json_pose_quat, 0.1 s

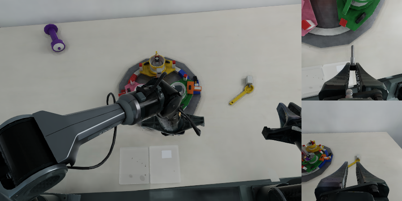R 189 -305 222, 91 1 -42, 0 -100 -2, 19. L 195 -56 79, -2 -18 -98, -7 -98 18, 14. Camera 2 0 695, 43 2 -90, -4 -100 -4
{"right": {"position": [0.189, -0.305, 0.222], "rotation": [0.010, -0.844, 0.005, -0.537], "gripper": 0.019}, "left": {"position": [0.195, -0.056, 0.079], "rotation": [0.092, 0.995, -0.038, -0.009], "gripper": 0.014}}

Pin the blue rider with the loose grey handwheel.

{"right": {"rotation": [0.010, -0.844, 0.006, -0.536], "gripper": 0.017}, "left": {"position": [0.199, -0.040, 0.087], "rotation": [0.113, 0.990, 0.059, -0.065], "gripper": 0.000}}
